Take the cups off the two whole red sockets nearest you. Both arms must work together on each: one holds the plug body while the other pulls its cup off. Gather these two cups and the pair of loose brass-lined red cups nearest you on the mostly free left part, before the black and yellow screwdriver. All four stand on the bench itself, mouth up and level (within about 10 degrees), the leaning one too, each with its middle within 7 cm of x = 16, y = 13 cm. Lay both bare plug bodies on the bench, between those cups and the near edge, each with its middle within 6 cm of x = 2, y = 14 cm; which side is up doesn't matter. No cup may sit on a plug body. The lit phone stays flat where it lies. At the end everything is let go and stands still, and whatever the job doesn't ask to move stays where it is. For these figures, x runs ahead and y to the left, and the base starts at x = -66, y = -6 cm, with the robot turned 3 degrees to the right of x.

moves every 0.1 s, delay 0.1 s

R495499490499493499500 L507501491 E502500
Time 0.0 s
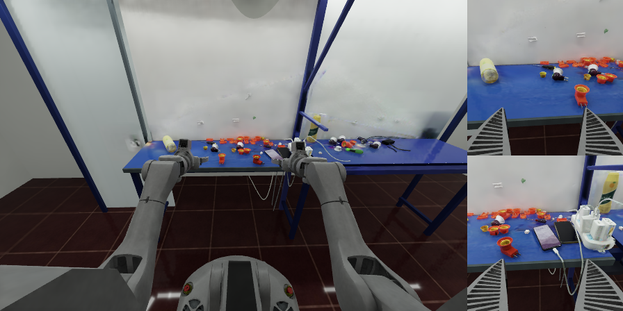C530 R566613437500545589600501499119e553589279 L451610436501544590600500499119e437590278 E500530

R489500480497486498500 L514502482
R486502468495481496488 L523506468498501500490
R485503463495477495488 L528508460497502500491
R486503460495475495488 L531509455497502500489
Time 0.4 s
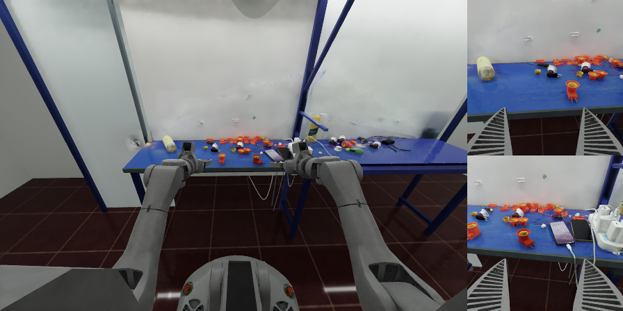C530 R558613427479550584597498525106e567591276 L459610426503545590600500497108e440593271 E500530

R487504459494475494494 L531510454498501500493
R486503458494475494489 L532511453498501500488
R486502459495474495492 L532511453497501500493
R486499461496474495489 L531510453497501500489
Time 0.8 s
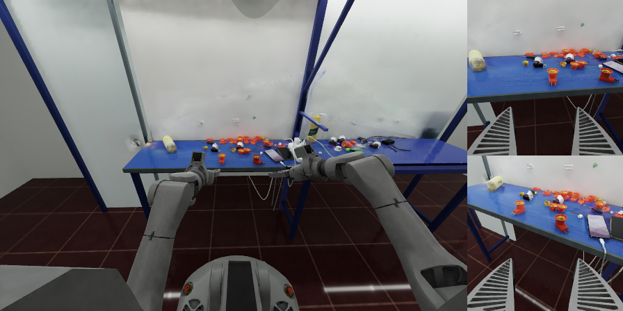C530 R550614411456557569583497555094e586588273 L471612410504546589600501495095e445597260 E500530

R487499462495475494493 L531510453497501499493
R486498463495475494489 L531510453497501499489
R487496464496474495492 L531510453497501500493
R495495481498485497490e517483508 L516508471498500500489e500501479
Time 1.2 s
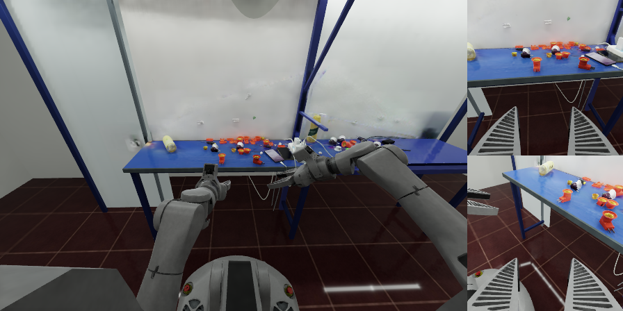C530 R541616394438565544556498583078e601580275 L485615392507549587600500492080e450599247 E500530

R496494484499487498494 L516508471498500500493
R494497487499491499500e509489506 L511503480e497500487
R499496497500497499500e505493503 L504502491e494500496
R495498488498491498500 L511503481
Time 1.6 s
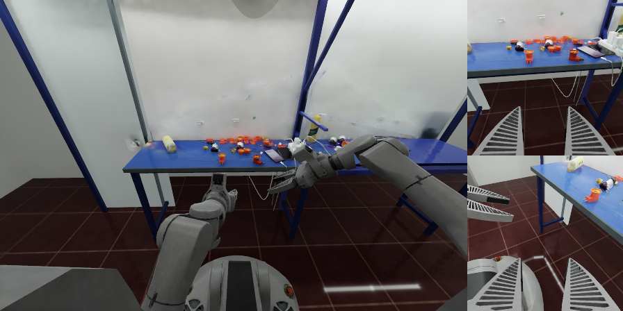C530 R539615387434568532542498591070e606574277 L491617382507551586600499492070e450599239 E500530

R493498486498491499500e506490507 L512501483500500500492e498500489
R501495499501497499500e505493503 L504502491499500500492e493500498
R498497494500494499500 L511502482499501501500
R495499492499494499500e503493505 L512502483e498499491
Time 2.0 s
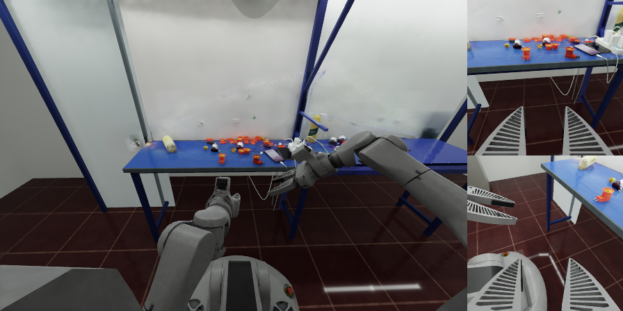C530 R537615382432569524533500594070e607572279 L496618376508551586600499491061e449599237 E500530

R500497500e503495503 L504503491e495500496
R497497494500495499500 L512502481499500500500
R496498492499495499500e504493504 L513500483500500500495e498499491
R500498498e503494502 L504501492500500499495e493500498
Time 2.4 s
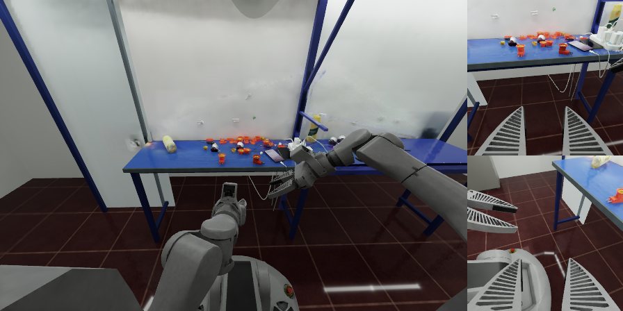C530 R535615379432571518527501596070e608570281 L501619369508552585600500490060e448599234 E500530

R502497503 L509502485
R500498502e503497500 L509500487e497499495
Re503497499 L503501493e494500502
R501498501 L509501486499501500500
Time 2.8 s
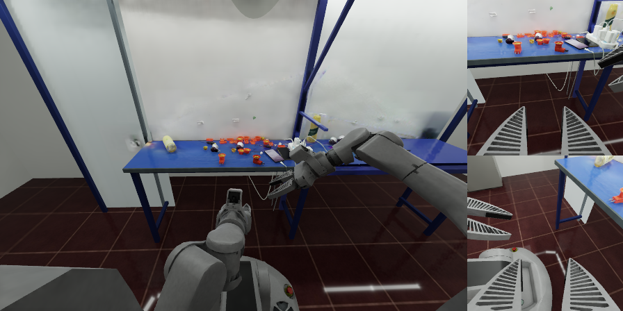C530 R535615379432571517526501597070e609568282 L504620365509553585599499490056e446598231 E500530

Re504497499 L510500487e498500497
L509502487
Re505495499 L505501493e497500500
L507501490
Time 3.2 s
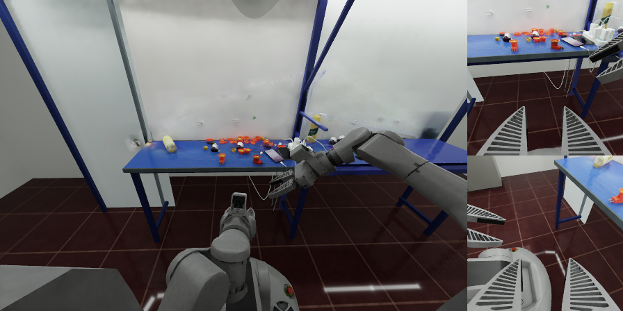C530 R535615379432571517526501597070e610567282 L507620360510553584599499489056e445598230 E500530

L505500493
L501501497
L497500500
L498500500
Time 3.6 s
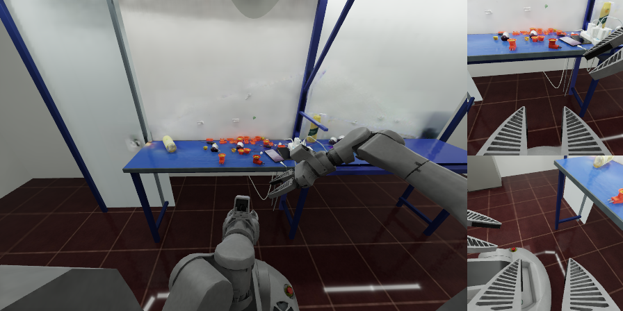C530 R535614379432571518526501597070e611567282 L509621358510553584599499489056e444598230 E500530

L498500501
L498500501
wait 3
B505501501
B510503501
B515504501
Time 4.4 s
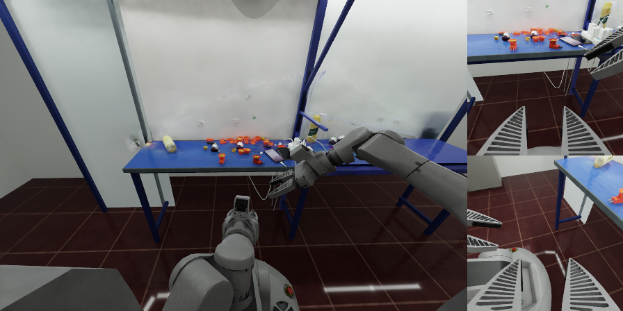C530 R535615379432571518526501597070e611566282 L509621358510553584599499489056e444598230 E500530

B518505501
B520506501
B521507501
B521507501
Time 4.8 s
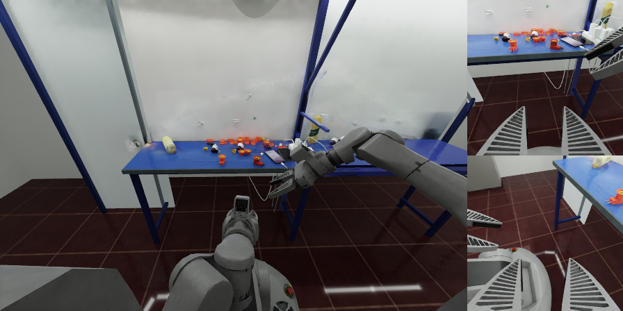C530 R533616384432571518526501596070e608567286 L506622363510553584599499488056e441599235 E500530

B521507501
B521507501
B521507501
B521507502
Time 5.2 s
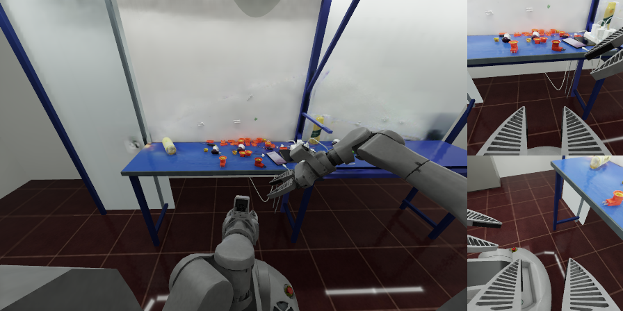C529 R537617385432571517526501597070e613569287 L511623363510553584599499489056e447600235 E500530

B521507502
B521507501
B521507501
B521507501
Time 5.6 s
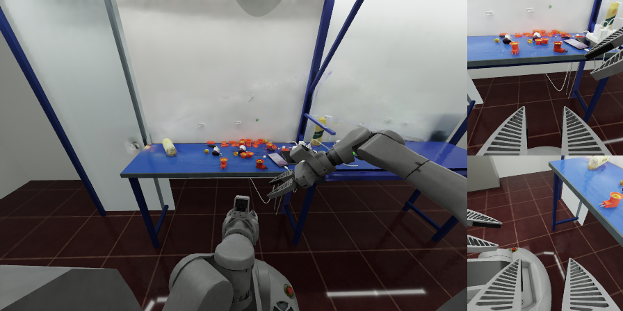C529 R537615386432571516524501597070e614567290 L511621364509553584600499491056e448599235 E500530

B521507501
B521507501
B521507501
B521507501
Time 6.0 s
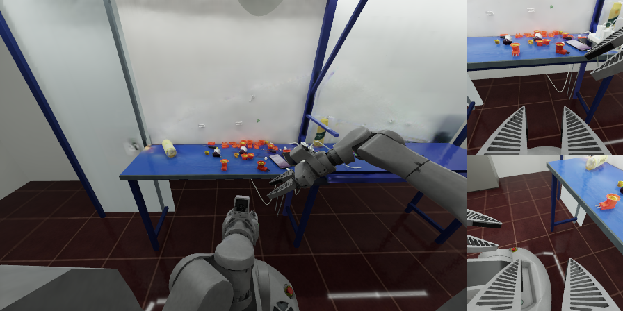C530 R536617386432571518527501596070e611569288 L509623365510553584599499488056e444601237 E500530

B521507501
B521507501
B521507502
B521507501
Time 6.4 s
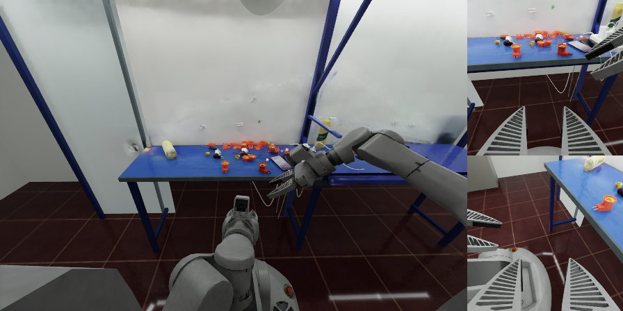C530 R536615390432571517526501597070e613566293 L510621368510553584599499489056e446598240 E500530

B521507501
B521507501
B521507501
B521507501
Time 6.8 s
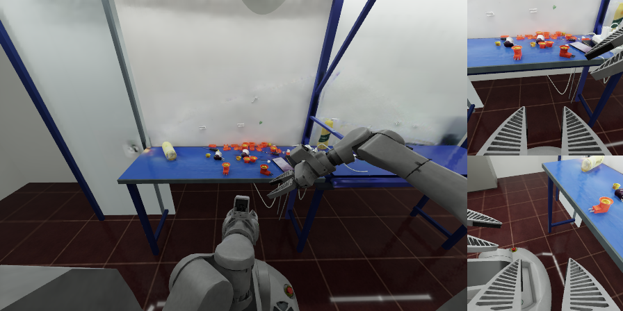C530 R536618385432571518527501596070e611569286 L510624364511553584599499488056e443601236 E500530

B521507501
B521507501
B521507502
B521507502
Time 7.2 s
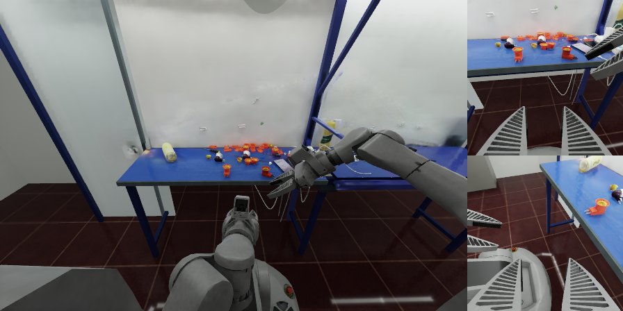C530 R537618384432571518526501597070e612570287 L511624363510553584599499489056e446601235 E500530

B521507501
B521507501
B521507501
B521508501
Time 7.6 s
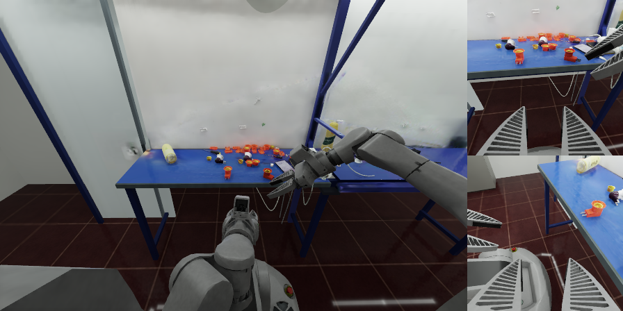C531 R534621381432571519528501596070e608573282 L507627360511553584599499487056e440605233 E500530

B522508501
B522507502
B522507501
B521507501
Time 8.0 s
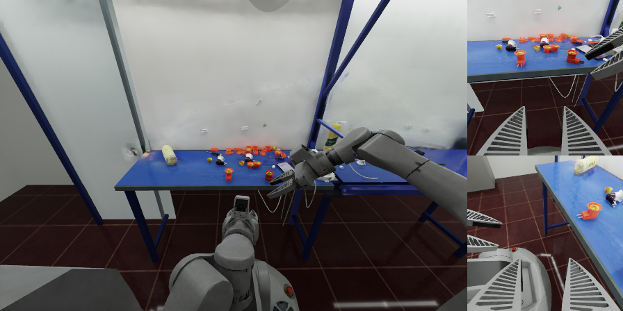C530 R536621383432571518527501596070e611573285 L510627362510553584599499488056e444605234 E500530

B521507501
B521507502
B521507501
B521507501
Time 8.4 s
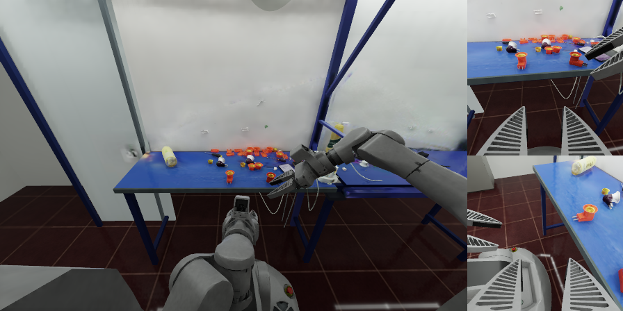C530 R535619382432571518526501596070e611570284 L509625361510553584599499489056e444602233 E500530

B521507501
B521507501
B521507501
B521507501
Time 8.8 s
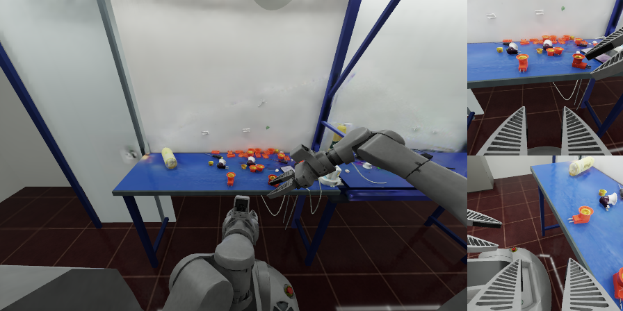C530 R537619385432571518526501596070e612571287 L511626364510553584599499489056e446603236 E500530

B521507501
B521507501
B521507502
B521507502
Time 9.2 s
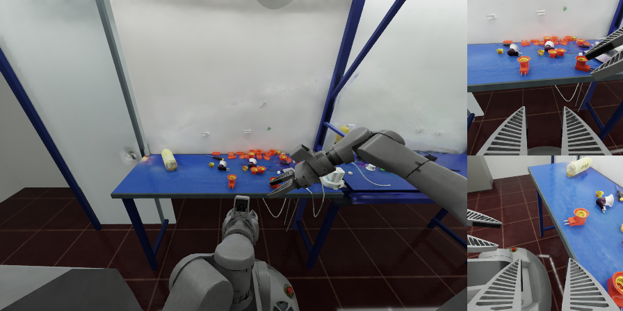C529 R537616384432571518527501596070e612568286 L511623363511553584599499488056e445600236 E500530

B521507501
B521507501
B521507501
B521507501
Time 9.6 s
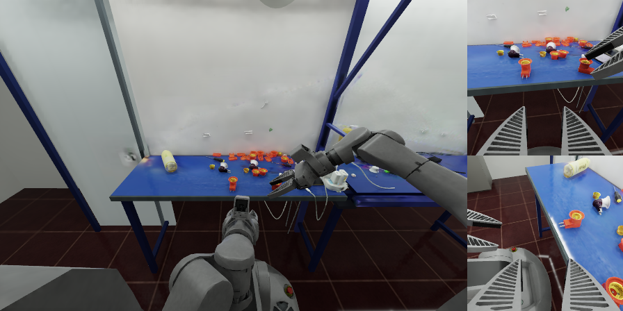C530 R537618384432571517526501597070e613570287 L510624363510553584599499489056e446602234 E500530

B521507501
B521507501
B521507502
B521507502
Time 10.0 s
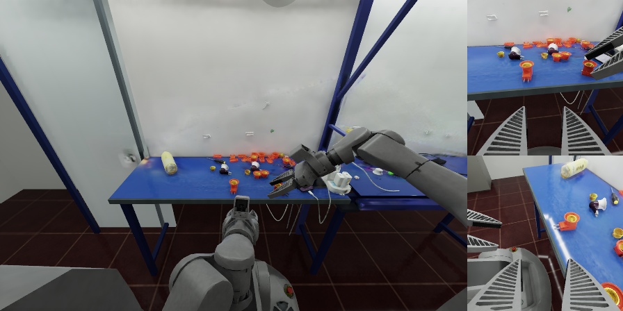C530 R538615383432571518527501596070e613567284 L512621361510553584599499488056e446598234 E500530

B521507501
B522507501
B522507501
B522507501
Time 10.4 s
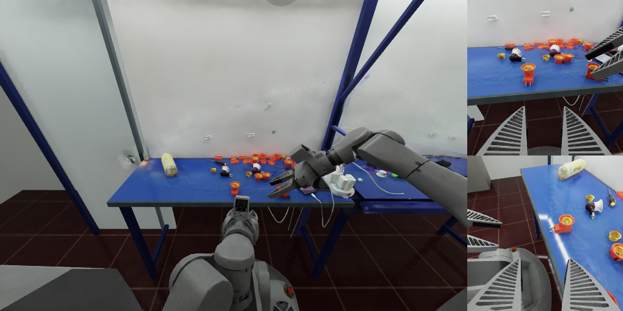C530 R536621384432571518526501596070e611572286 L510627363510553584599499489056e444604235 E500530

B521507501
B521508501
B521508501
B521507502
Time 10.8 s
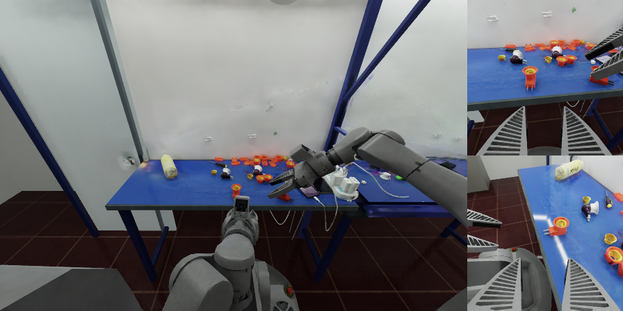C529 R536616386432571518527501596070e610568287 L509623365511553584599499488056e443600237 E500530

B521507502
B521507501
B521507501
B521507501
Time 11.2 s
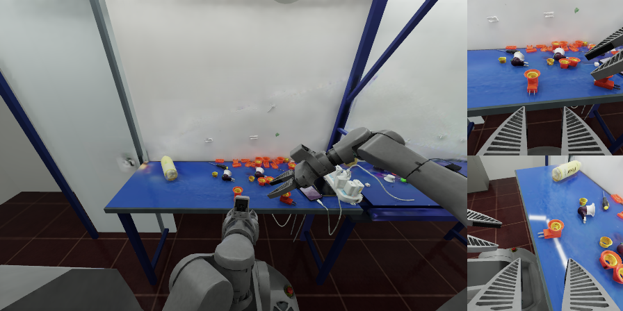C530 R541617389432571518526501597070e616568291 L515623367510553584599499489056e450600239 E500530

B521507501
B521507501
B521507501
B521507501
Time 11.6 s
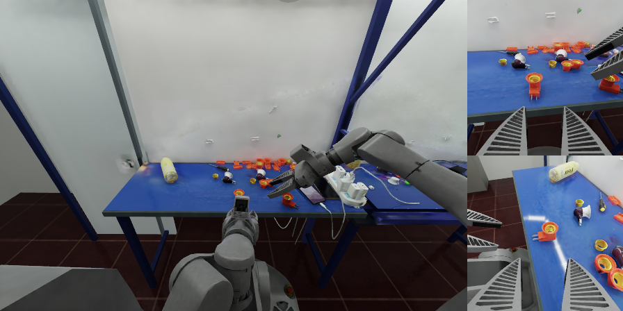C530 R534615383432571518527501596070e609567285 L508622362511553584599499488056e442599234 E500530

B521507501
B521507501
B521507502
B521507502
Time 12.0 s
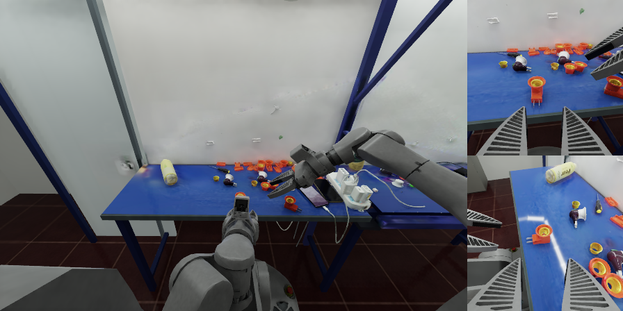C530 R535619384432571518526501597070e610571286 L508625363510553584599499489056e443602235 E500530

B521507501
B521507501
B522507501
B522507501
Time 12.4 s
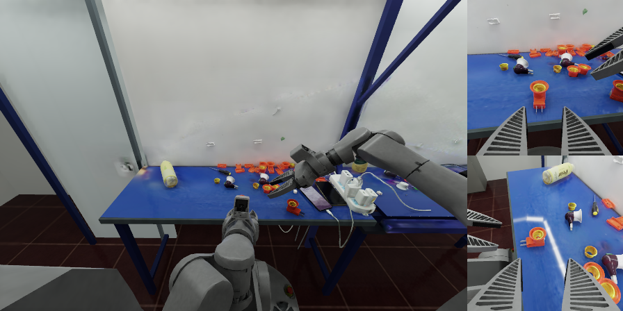C530 R534619380432571518526501597070e610571282 L508625359510553584599499489056e443602231 E500530

B517506501
B512505501
B507503501
hold
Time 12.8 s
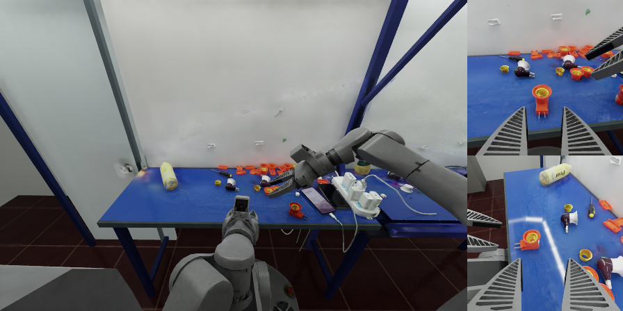C529 R537618384432571518526501597070e612570287 L510624363510553584599499489056e446602235 E500530

hold
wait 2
L500507507
L499516515
L501522521499500500500
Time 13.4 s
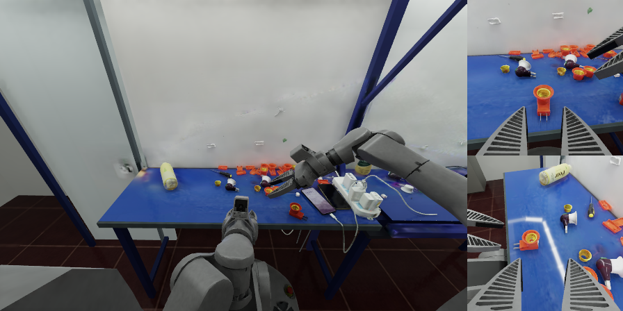C529 R537618384432571518526501597070e612570287 L509626365509553584599499490056e445602236 E500530

L503524523
L504519521
L504515518
L504510513
